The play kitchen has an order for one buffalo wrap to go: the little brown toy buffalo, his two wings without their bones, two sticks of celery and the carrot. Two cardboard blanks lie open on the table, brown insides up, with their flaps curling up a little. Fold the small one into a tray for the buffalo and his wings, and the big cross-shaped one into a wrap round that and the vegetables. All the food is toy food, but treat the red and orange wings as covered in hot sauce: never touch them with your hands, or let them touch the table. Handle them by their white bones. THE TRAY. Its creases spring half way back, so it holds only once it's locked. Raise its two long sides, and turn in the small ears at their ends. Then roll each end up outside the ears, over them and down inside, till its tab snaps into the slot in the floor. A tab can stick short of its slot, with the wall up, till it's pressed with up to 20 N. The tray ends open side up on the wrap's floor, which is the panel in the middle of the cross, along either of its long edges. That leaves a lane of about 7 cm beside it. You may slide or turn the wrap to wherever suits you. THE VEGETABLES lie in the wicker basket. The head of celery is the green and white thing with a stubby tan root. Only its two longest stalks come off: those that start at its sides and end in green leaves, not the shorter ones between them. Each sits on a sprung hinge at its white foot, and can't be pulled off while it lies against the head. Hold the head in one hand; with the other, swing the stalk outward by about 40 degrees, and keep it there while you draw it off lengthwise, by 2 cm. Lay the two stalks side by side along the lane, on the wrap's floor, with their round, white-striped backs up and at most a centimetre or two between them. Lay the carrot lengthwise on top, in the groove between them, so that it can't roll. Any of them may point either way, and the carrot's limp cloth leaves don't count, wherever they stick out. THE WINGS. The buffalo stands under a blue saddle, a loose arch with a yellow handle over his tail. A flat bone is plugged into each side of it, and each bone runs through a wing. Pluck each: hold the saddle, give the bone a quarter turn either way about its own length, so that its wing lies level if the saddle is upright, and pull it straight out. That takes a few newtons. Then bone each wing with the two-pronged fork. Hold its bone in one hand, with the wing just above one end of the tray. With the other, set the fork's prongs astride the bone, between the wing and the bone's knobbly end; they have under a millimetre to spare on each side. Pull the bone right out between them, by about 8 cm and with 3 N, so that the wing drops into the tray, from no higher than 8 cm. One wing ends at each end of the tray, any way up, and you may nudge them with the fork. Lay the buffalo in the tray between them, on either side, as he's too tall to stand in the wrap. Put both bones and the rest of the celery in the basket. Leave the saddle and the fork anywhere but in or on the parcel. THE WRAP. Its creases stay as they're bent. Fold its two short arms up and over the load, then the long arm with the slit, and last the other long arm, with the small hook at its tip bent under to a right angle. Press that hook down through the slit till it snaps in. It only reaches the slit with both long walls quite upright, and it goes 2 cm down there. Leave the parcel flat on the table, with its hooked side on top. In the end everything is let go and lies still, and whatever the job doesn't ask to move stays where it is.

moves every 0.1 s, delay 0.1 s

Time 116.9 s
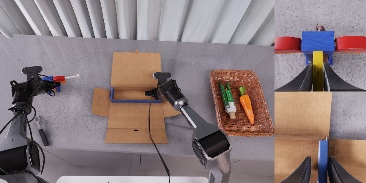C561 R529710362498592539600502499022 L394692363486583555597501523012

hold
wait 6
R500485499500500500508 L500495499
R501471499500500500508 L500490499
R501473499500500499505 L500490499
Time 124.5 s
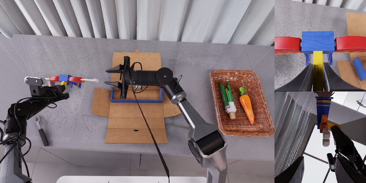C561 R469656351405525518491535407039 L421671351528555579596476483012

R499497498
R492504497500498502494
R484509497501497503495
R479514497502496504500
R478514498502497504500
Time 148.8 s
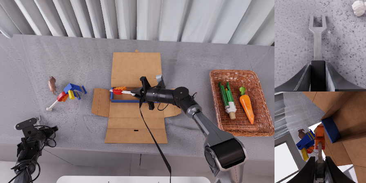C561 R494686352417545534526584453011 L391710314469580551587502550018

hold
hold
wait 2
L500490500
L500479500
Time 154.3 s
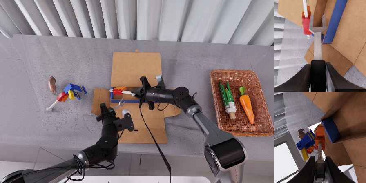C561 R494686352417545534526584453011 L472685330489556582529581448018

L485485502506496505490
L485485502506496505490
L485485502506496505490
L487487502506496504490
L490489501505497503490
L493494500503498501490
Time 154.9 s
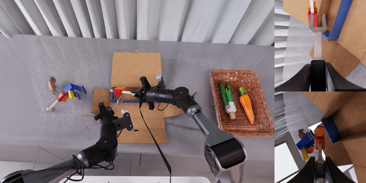C561 R494686352417545534526584453011 L469682331485553584527583452018

L495496499
L495497499
L495498499
L496498499
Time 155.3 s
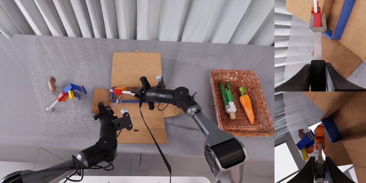C561 R494686352417545534526584453011 L469681331485552584527584453018

L496498499
L496498499
L495498499
L495498500
L496499500
L496499500
L496499500
L496500500
L496500499
L496499499
L496500500
L496499500
L496499499
L496500500
L499501505501498501490
L502503511502497501490
L501502510502497501490
L500501507
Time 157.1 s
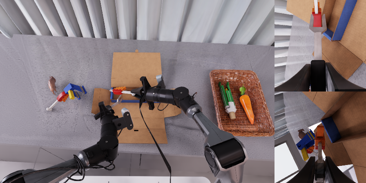C561 R494686352417545534526584453011 L470682332484551584527584454018

L501501510
L504502514
L506502517
L507502516
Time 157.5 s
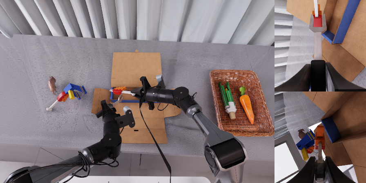C561 R494686352417545534526584453011 L471683335483551584527585455018

L505501514
L503500509
L502499508
L502499509
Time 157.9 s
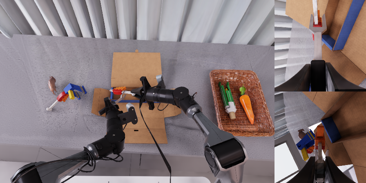C561 R494686352417545534526584453011 L473684338483551584527585454018

L503499510
L503500511
L502499509
L501498506
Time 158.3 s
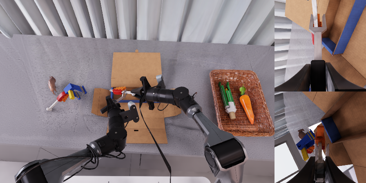C561 R494686352417545534526584453011 L475685340483551584527585454018

L499497504
L499497503
L499497503
L499497503
L499497503
L498497503
L498497503
L499497502
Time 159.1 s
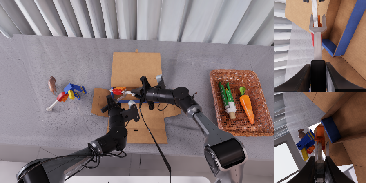C561 R494686352417545534526584453011 L475685341483551584527585455018

L499497502
L499497502
L499498501
L499498501
L499498501
L499498501
L499498502
L499498501
L499498501
L499498501
L499498501
L499498501
L499498501
L499498501
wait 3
R502498500 L494504503500499499490
R504497499 L489509506499499499490
R512494497 L485513506499498500490
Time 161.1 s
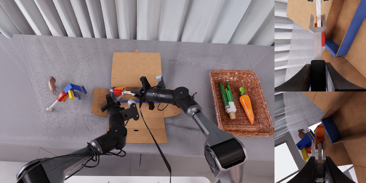C561 R494686352417545534526584453011 L474684342482550585528585455018

R520492494 L483516503
R523496491 L486519501498498501490
R524502491 L485523500498497501490
R521507492 L486524500498497501490
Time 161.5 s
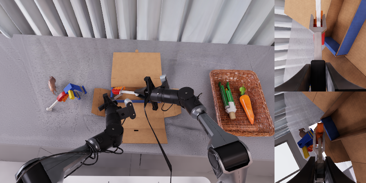C561 R499684350417545534526584453011 L471688344483550585529585456018

R518508493 L486526500498497502490
R517503494 L486520500499497502490
R517498494 L487514499499497502490
R519494493 L489509498499497502490
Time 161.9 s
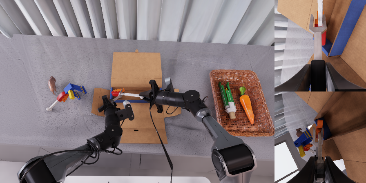C561 R504686348417545534527584453011 L470693345484550585529585455018

R519493491 L490508498498497502490
R520494490499500500490 L493507497498498501490
R517497488 L498505497
R512501489497498500490 L499504497499500500490
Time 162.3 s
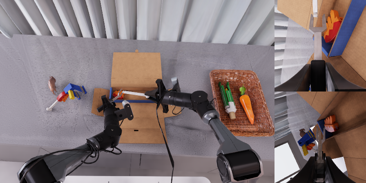C561 R510682347418544536525585454011 L469693345483550585529585456018

R510501491497499500490 L498504497
R509502492497499500490 L498505497
R509502492497499500490 L497505497
R509502492497499500490 L496504497
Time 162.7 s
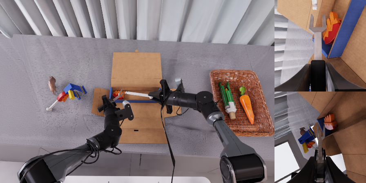C561 R513681345417543535525585454011 L470693345484550585529585455018

R508503493497500500490 L496505496
R508502493497500500490 L496505496
R506504494497500500490 L496505496
R504505495497500500490 L496504497
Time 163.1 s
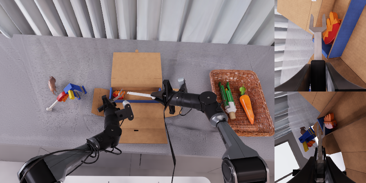C561 R516679344417544535525585455011 L470693345484550585529585455018

R502506496496500500490 L496504497
R501507496496500500490 L496503497
R501507496497500500490 L497503497
R501506497 L497503497
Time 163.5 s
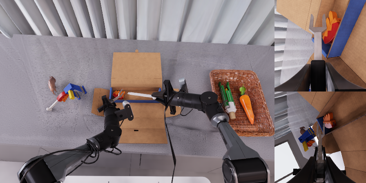C561 R516679344417544535526585454011 L469694345484550585529585455018

R501506497 L497503497
R501506497 L497503498
R501506497 L497502498
R501506497 L497502498
R501505497 L497502497
R500503498 L497502497
